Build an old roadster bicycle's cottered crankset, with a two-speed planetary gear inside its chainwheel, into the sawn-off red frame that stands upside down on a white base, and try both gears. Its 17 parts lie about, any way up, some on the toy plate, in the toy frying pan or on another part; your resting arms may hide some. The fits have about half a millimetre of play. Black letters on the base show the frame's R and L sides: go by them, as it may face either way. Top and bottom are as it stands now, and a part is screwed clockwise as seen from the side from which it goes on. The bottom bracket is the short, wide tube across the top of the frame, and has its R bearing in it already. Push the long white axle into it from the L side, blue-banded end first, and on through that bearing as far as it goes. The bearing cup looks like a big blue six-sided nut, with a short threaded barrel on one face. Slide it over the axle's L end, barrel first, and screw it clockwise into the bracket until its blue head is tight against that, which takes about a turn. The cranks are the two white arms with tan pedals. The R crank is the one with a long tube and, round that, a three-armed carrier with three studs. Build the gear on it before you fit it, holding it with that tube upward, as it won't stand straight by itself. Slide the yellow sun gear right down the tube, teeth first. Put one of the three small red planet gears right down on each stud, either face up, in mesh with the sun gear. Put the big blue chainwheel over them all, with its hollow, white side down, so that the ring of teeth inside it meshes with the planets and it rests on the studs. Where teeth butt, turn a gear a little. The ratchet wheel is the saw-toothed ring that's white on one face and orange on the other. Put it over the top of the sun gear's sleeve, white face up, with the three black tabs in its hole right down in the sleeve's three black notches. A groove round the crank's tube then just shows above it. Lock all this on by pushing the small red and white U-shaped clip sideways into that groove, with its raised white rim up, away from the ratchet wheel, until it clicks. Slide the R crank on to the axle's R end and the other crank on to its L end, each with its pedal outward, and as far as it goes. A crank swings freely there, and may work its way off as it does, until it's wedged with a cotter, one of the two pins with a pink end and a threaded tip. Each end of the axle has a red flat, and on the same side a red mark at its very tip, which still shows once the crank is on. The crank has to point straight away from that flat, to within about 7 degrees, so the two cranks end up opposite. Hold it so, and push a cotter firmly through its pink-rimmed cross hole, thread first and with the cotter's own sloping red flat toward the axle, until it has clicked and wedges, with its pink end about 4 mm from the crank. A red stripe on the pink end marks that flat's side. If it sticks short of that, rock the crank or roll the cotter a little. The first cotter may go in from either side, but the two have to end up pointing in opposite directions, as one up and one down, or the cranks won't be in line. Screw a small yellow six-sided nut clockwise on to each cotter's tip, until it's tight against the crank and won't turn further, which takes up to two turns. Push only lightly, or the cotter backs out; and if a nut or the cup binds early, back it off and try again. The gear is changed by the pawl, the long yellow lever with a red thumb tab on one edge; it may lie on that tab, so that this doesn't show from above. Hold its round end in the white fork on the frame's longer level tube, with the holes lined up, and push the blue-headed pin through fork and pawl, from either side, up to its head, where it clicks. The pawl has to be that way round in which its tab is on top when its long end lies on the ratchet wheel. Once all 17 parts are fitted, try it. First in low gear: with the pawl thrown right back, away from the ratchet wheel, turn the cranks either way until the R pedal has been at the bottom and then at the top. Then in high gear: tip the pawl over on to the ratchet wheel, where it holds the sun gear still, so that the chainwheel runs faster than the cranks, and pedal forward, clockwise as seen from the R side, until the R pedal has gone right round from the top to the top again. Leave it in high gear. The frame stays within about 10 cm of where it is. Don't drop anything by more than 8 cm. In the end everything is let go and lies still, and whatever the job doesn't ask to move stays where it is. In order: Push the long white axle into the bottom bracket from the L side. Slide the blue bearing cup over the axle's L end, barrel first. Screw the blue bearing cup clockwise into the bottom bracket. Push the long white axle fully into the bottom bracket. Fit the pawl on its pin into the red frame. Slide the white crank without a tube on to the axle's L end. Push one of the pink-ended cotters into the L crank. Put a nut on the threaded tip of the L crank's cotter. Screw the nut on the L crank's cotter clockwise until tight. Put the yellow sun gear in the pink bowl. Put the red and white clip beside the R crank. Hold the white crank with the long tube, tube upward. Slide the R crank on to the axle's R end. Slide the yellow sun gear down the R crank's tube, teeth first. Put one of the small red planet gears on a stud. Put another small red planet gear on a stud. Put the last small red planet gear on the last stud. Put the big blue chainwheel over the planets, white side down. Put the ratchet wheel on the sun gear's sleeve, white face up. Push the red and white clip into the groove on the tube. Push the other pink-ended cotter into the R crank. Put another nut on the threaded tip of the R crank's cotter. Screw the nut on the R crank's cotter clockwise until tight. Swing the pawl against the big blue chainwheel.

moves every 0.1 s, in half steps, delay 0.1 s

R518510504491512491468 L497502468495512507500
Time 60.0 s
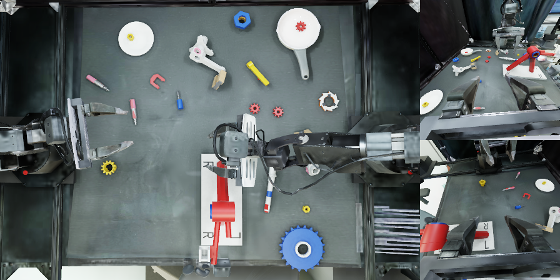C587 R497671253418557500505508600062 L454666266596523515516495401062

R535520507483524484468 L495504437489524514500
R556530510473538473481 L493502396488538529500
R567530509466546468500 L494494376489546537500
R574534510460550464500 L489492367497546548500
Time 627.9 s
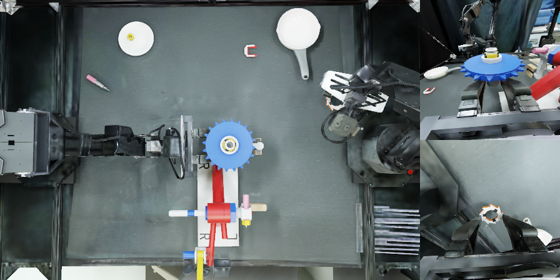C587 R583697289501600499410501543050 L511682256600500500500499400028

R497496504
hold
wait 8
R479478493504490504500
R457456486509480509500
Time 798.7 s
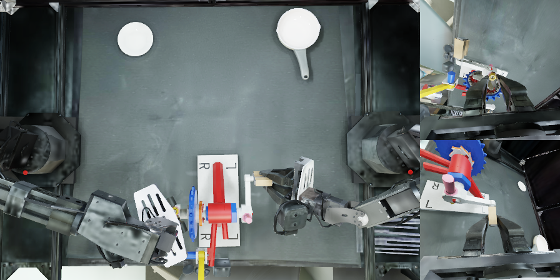C587 R528674238424559527499457590016 L478667219499600501461499592018

L502500499498532501490
L502502499498532501490
L502500499498532501490
L502500499497532499490
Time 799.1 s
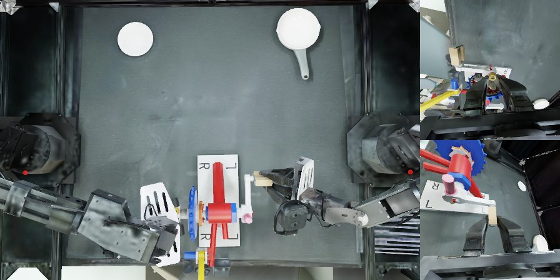C587 R528674238424559527499457590016 L478667219499600501480499598018

L504500498499534498490
L502500499500532500490
L501502497500532500490
L501502497498534501490
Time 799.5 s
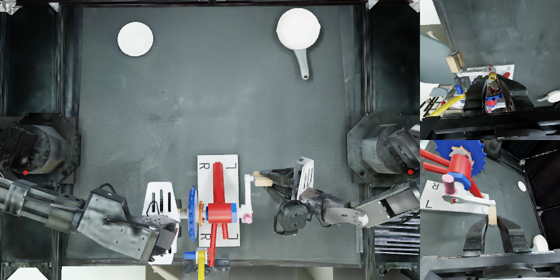C587 R528674238424559527499457590016 L478667219500600501501499600018

L504500498498534501490
L503500496498532501490
L503500496500520500490
L501502497500508500490
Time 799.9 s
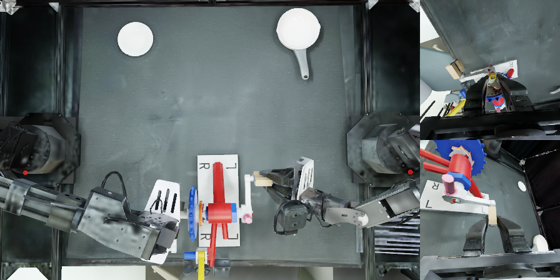C587 R528674238424559527499457590016 L478667219500600501521499598018

hold
hold
hold
hold
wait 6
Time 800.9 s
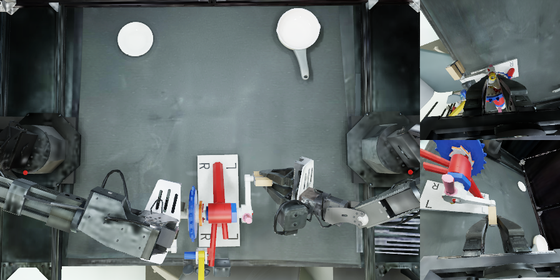C587 R528674238424558527499457590016 L478667219500600501523499597018

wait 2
L500500500500500500514
L500498500500500500513
L501500497498500501511
L501494502
L503494505
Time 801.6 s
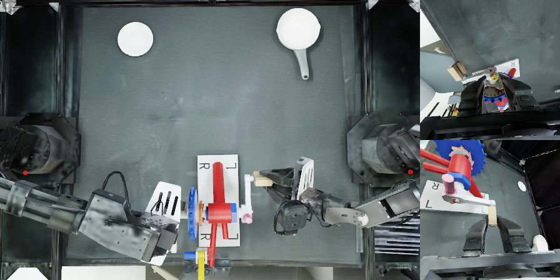C587 R528674238424559527499457590016 L478668218499600501524500597030

L503494505
L504494504
L503494505
L502496504
L504496503
L503494501
L502494499
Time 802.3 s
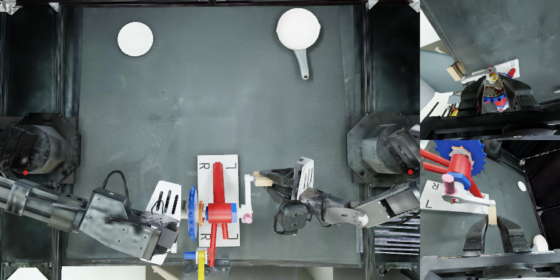C587 R528674238424559527499457590016 L478668218499600500523500597030

L502496499
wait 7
L501468497
L500436496500496500500
L506436481495470507500
L512452470489446514500
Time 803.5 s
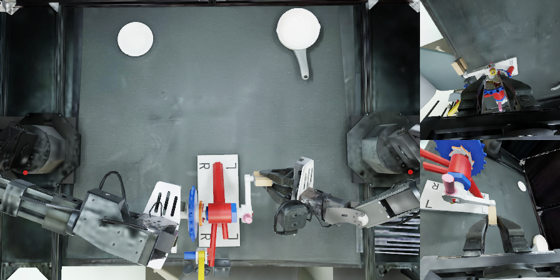C587 R528674238424559527499457590016 L479661218499600500520501598030

L518478460488432520510
L520494459487430522510
L520498459487430522506
L521498458485428523500
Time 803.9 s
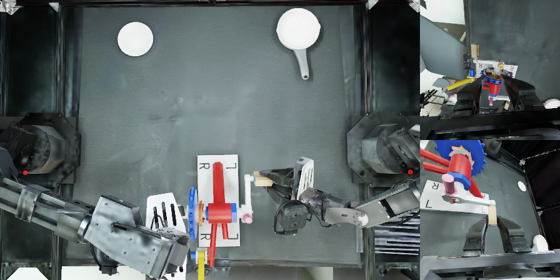C587 R528674238424559527499457590016 L482654211492599489478509597039

L521498453484428521500
L520498454484428521500
L520498456484430521500
L522496455484430521500
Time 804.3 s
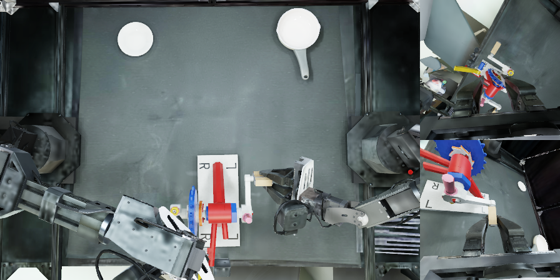C587 R528674238424559527499457590016 L485653204487596475436511576039

L524498454484428521500
L524496454484428521500
L526498453483428520500
L524496454482430518500
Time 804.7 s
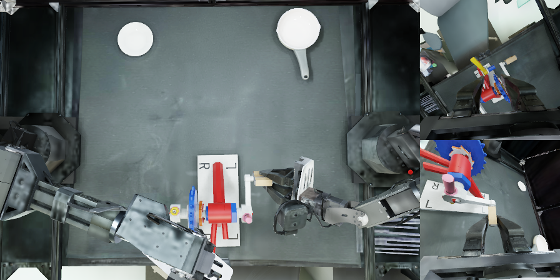C587 R528674238424559527499457590016 L489651197490592461408506539039

L520498461486442516500
L514500466489452514500
L505506479494474510500
L499508485496490504500
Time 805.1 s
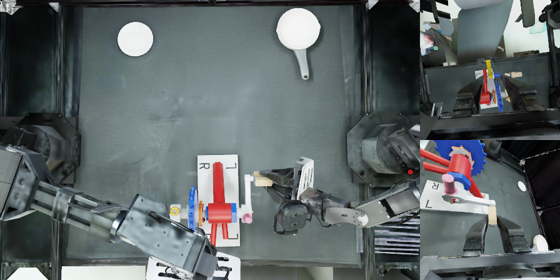C587 R528674238424559527499457590016 L493649192498588452400500505039

L495510489
L496508491
L493506490
L494506492
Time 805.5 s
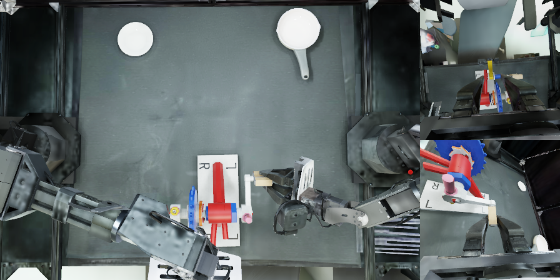C587 R528674238424559527499457590016 L493649192499587451400500502039

L494506492
L496502496
L496500497
hold
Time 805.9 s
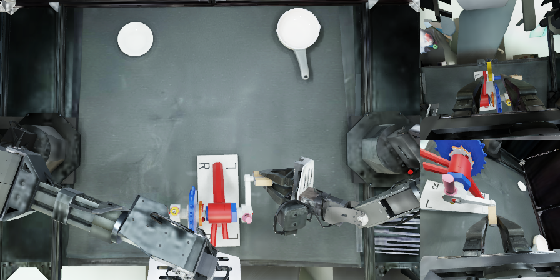C587 R528674238424559527499457590016 L493650191498587451400498502039

hold
hold
L500496500
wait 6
R498478496
R499456498
R497432486
R497422472
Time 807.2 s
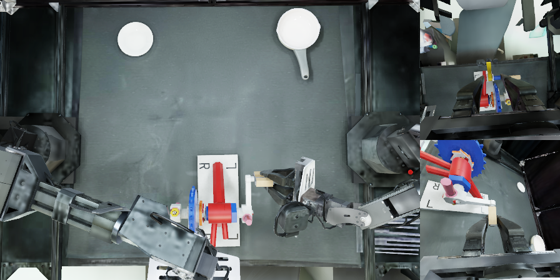C587 R528671238424559527498456590016 L492650191497587451400498502039

R497426454
R498428443
R498442429
R497454419
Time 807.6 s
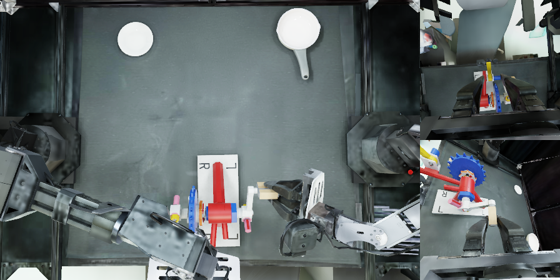C587 R528659231425559529500457590016 L492650191497587451400498502039

R497472414
R498484407
R498504407
R498518411
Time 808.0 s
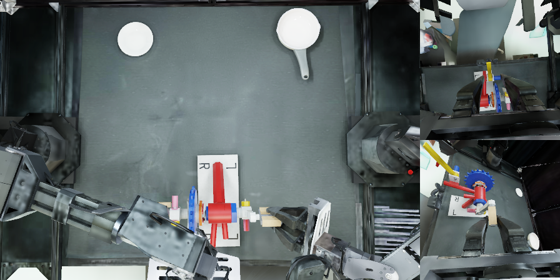C587 R528655218424559528500457590016 L492650191497587451400498502039

R498536420
R498542429
R495554442
R495564455
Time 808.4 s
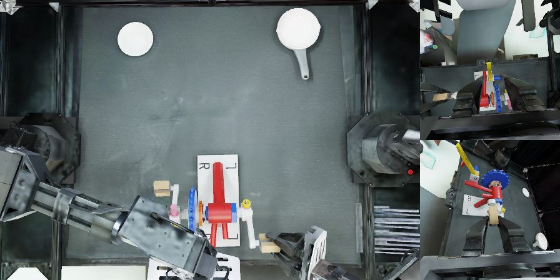C587 R529662204424559527499457590016 L492650191498587451400498502039

R496570470
R496572487
R497574504
R497576517
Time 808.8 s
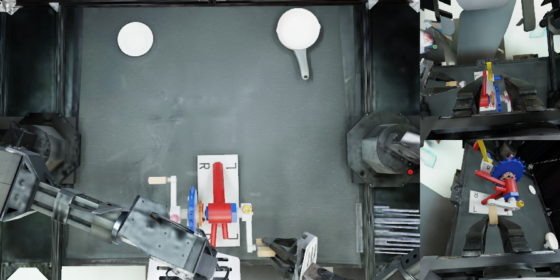C587 R528675200424559527500458591016 L492650191498587451400498502039

R496570533
R497566547
R497554562
R497544571
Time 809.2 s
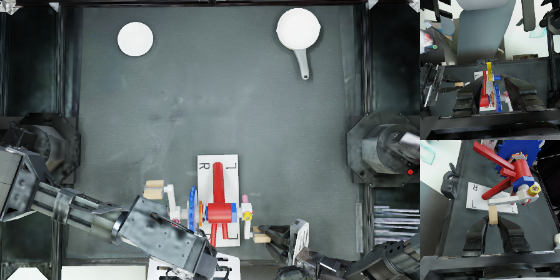C587 R529688205424559527499458591016 L492650191498587451400498502039

R497530580
R495516583
R496498572
R497488560
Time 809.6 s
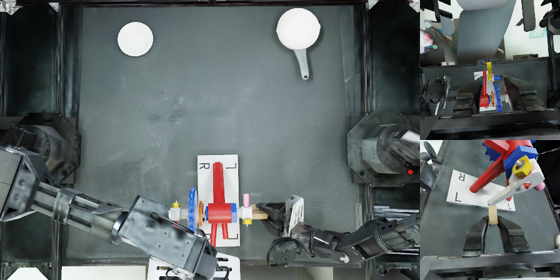C587 R528694217424559527499457590016 L492650191498587451400498502039

R497488535
R497488517
R498494483
R498496461
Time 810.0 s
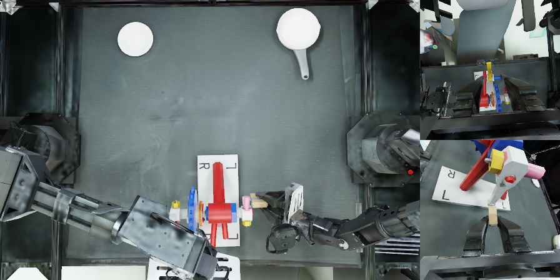C587 R528694223424559527499457590016 L492650191498587451400498502040

R497496463
R498492456
R496488457
R497486454
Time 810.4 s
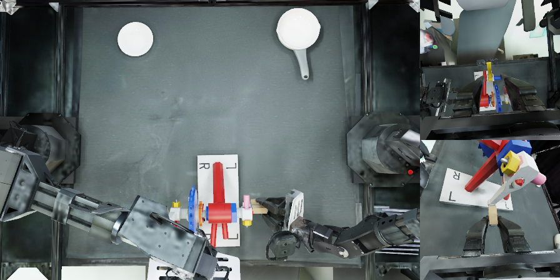C587 R528694219425559528500457590015 L492650191498587451400498502040

R499488458
R497490472
R498488474
R498486474
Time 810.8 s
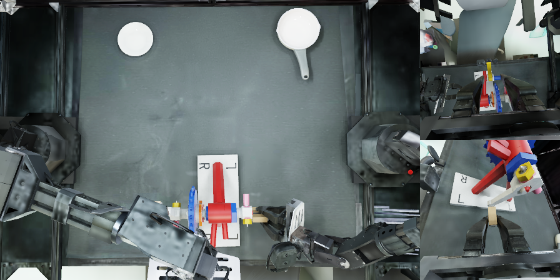C587 R528693214424559528500457590015 L492650191498587451400498502040

R498486474
R498486474
R498484474
R497486477
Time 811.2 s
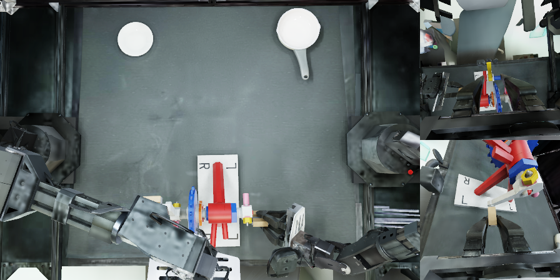C587 R528692211425559528500457590015 L492650191498587451400498502040

R498488483
R496490488
R496492488
R498490487
